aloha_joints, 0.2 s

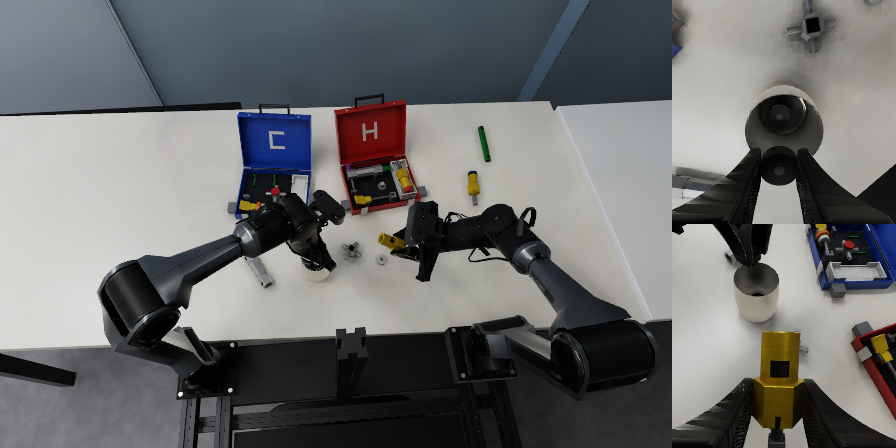R joints 6 66 -30 56 52 -105, 194 -126 161, 22 66 -72, 97 -25 7, 33. L joints -50 88 -64 6 63 -9, 206 60 118, 9 -11 -99, -75 -66 0, 24. Camera -153 26 922, 47 -3 -88, -5 -100 0
[-0.878, 1.537, -1.125, 0.112, 1.097, -0.154, 0.24, 0.108, 1.155, -0.523, 0.977, 0.913, -1.841, 0.33]

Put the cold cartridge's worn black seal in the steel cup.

[-0.887, 1.551, -1.128, 0.123, 1.092, -0.157, 0.10, 0.108, 1.155, -0.524, 0.979, 0.917, -1.836, 0.18]
